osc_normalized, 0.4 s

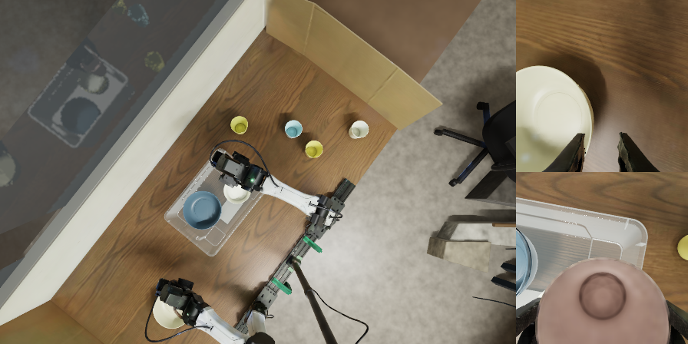R 462 -161 248, 45 9 -89, 16 -99 -1, 77. L 345 361 162, 41 35 -84, 29 -93 -24, 25. Camera 307 -146 1443, 5 -6 -100, -79 -61 0

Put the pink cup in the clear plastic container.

[-0.004, 0.072, -0.025, 0.007, -0.008, 0.022, -0.42, -0.015, 0.065, -0.080, 0.000, -0.005, 0.032, 0.46]
